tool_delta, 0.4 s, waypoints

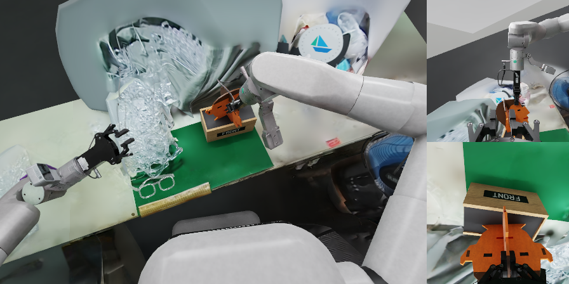R 72 631 366, -14 95 27, -88 0 -47, 4. L -219 538 228, 84 -29 46, 53 27 -80, 20. Camera 844, 0 93 37, 100 0 0

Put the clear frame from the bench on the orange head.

R502500502500500500513 L500500500500500500501
